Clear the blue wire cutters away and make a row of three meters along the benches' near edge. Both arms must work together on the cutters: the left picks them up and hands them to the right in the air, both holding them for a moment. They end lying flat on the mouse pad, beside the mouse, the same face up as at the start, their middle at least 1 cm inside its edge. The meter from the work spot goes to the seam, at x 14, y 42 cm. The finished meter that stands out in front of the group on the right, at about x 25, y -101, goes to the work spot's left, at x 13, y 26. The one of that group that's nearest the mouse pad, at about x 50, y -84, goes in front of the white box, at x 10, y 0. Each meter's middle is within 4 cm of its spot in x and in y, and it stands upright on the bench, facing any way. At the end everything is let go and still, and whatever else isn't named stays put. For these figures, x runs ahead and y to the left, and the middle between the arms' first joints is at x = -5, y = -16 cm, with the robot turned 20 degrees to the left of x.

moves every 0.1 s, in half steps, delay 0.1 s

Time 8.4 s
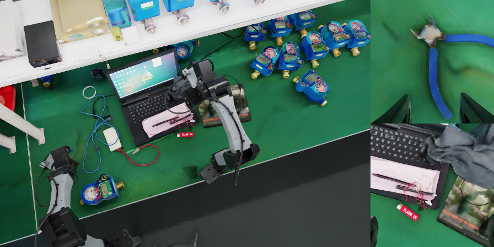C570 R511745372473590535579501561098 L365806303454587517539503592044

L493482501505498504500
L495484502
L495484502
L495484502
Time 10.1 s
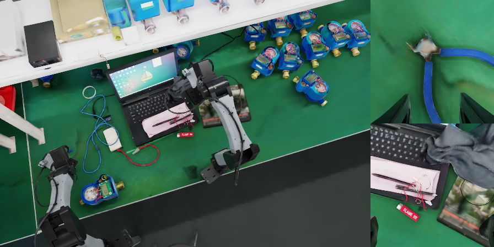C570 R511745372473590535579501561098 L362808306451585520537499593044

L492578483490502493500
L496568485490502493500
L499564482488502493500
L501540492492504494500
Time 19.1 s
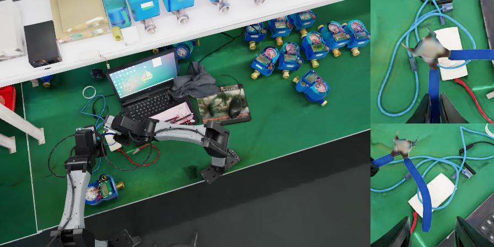C570 R427772338434573520529499596041 L408776325486586548596500526010

R466528503
R471526501
R476522500
R490514498498500499500
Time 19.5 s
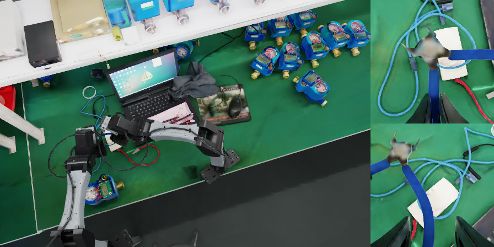C570 R423776339434573520528499596041 L408776325486586548596500526010

R501508494
R502504494498500499460
R502504494498500499460
R502504494498500499484
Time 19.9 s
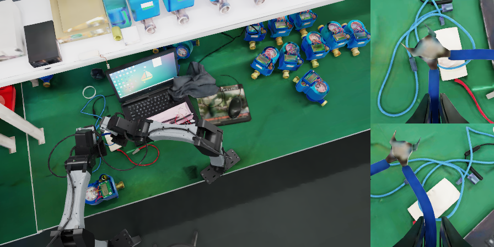C570 R423776338434573518527500596011 L408776325486586549596500526010

R503504499500500500489
R503504499500500500489
R503504497500500500489
R503504499
R503504499
R503504499
R503504497
R503504499
R503504499
R503504497
R503504499
R503506499
R503504499
R503506499
R503504499
R503504499
R503504499 L500500500500500500526
R504504500 L500500500500500500526
R503504499 L499498502502500501518
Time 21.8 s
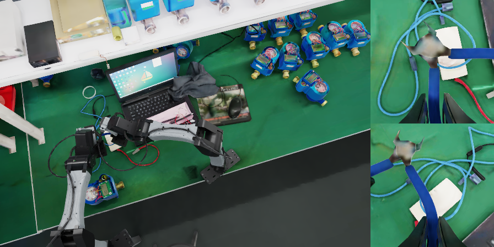C570 R423777338434573518526500596011 L408776324486587548596500526034

R503506499 L500498504
R503504499 L500498504
R504506500 L500498504
R504506500 L494464499506500501500
R504506500 L489430495511500500500
R504506500 L481400488513502501500
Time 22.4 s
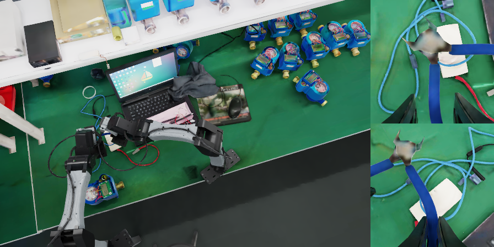C570 R423776338434573518526500596011 L408775322487588546597501526034

R504506500 L477380488517506501500
R525502502500502500490 L473418471506516501500
R546498505 L473464456497526501500
R577492509499510502490 L477498447490542502500
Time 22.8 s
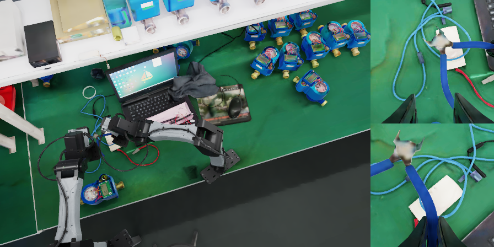C570 R426780338436575518527500596011 L405762316489587548598501521034

R590478513502514505490 L480512441489554504500
R611484520500526504490 L482522427489568504500
R626496526497536501490 L484526417487580505500
R637508540496554498490 L485526410487590505540
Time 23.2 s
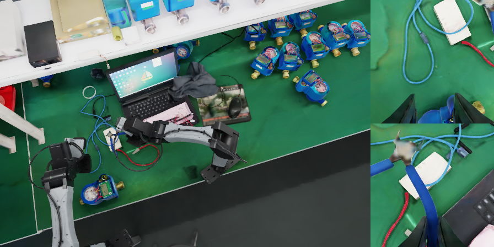C570 R444779340437574524535500594011 L401765303500591541600503494034

R640512550496566498490 L486526411489596506540
R646514559497578501490 L485530415491598505540
R653514564497586501490 L484532417492598503525
R657514566499590502490 L480530426492592503513
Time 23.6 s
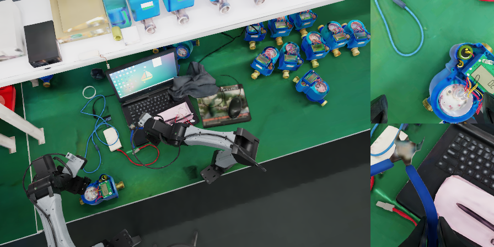C570 R468782346451577541564499577011 L397769285515595526588499452096

R657512566498590504490 L478530431494586504500
R657512564500590504490 L482528446496574505500
R658512562501590503490 L486530452495562502500
R658514558501588503490 L494526473498548504500
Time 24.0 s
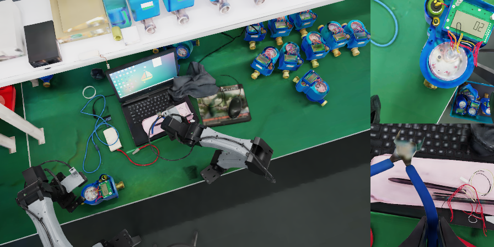C570 R494785356475578557591499542011 L395772275521597516564498423098

R659516556502586501490 L498526488502538505500
R657518551500584500490 L507526503503522503500
R654518547498580499490 L513524510502510501500
R642526544496572498490 L509516510
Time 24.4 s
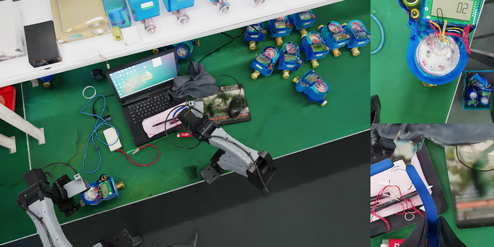C570 R520787365503579561600500496011 L395776273522597513552499415098

R630532541493564495490 L499512506497500497500
R608544532493552495490 L496508505
R592554525493544497490 L496508505
R564576508493528497490 L495508507
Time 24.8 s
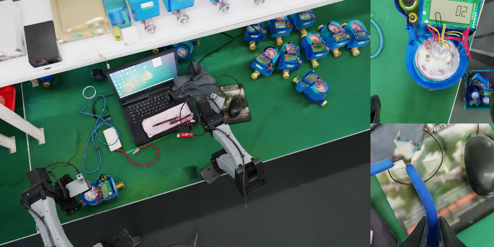C570 R541793372525579556592499460011 L396776274522597512551499414098

R540588502493518497490 L495508507
R519594491493506497490 L495508507
R510590487493502497490 L495508507
R506572487493500497490 L496508505
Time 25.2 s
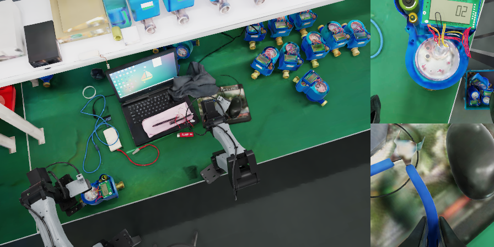C570 R545807373528579554589500454011 L396776274522597512551499414098

R505558489493500497490 L498506506
R504544491494500498490 L498502506
R504536491 L498500504
R502518496496500498490 L498500504
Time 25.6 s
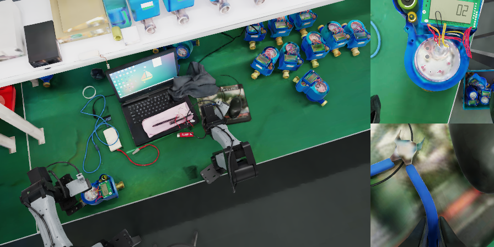C570 R545814373528579554589500454011 L396777274523597511551497414098

R501504498496500498490 L498500504
R502504496496500498521 L498498504
R502504496496500498521 L500498504
R502504496496500498516 L500500504
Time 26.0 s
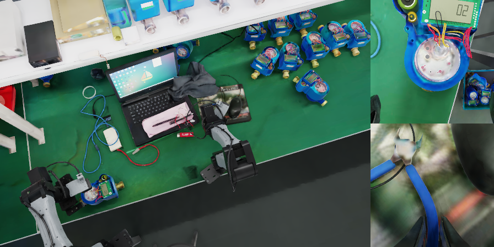C570 R545814373528579555589500454031 L396777274523597511551497414098

R502504496 L498498504
R502504496 L498498504
R502504496 L498500504
L500500504
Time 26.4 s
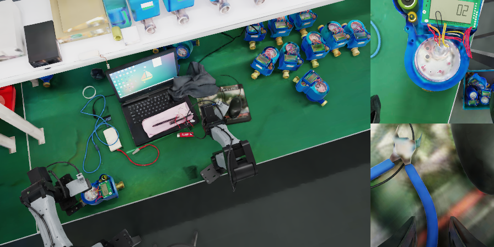C570 R545814373529579554589499454031 L396777274523597511551497414098

L500498504
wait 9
R500472509504500500500 L509512504
R500446515508502501500 L518526504503498499500
R500414520510500502500 L529548498
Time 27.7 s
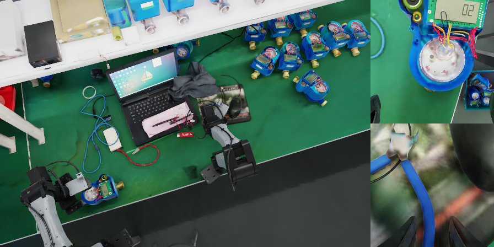C570 R545813372530581551589496454031 L395779276521597513552500415098

R500392524514500504500 L539560491
R521378522515500505500 L537554490
R538374519516502503500 L533546490
R568374514518502499500 L528542490496498498500
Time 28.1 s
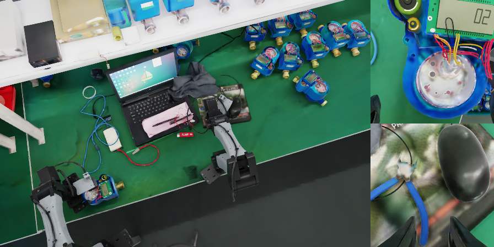C570 R550796373531579552587498451031 L399789277522597513552499415098

R587376512517498496500 L528542490
R604392511514496493500 L527544492494498498500
R607402514513490490500 L531556494491500496500
R614424515511486490469 L534564493488500493500
